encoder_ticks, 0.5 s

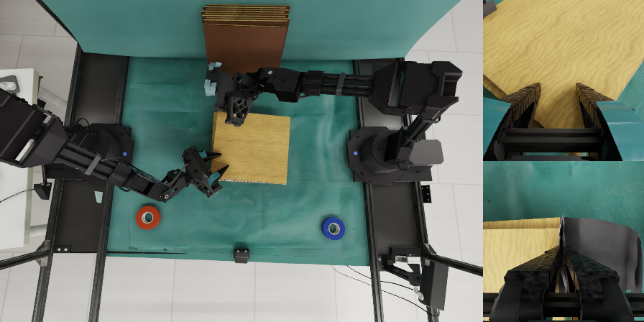R joints -18 22 0 11 41 -16, 131 50 95, 1 47 -88, 99 -11 -4, 3. L joints -27 10 42 -88 -51 45, -39 60 90, 49 -73 -48, -83 -56 0, 38. Camera -162 16 794, 17 -2 -98, 0 -100 2
1848,2303,2051,2168,2511,1864,3,1736,2162,2521,1049,1470,2558,38

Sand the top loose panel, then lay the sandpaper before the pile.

1849,2303,2039,2166,2522,1869,0,1728,2170,2523,1037,1471,2565,38
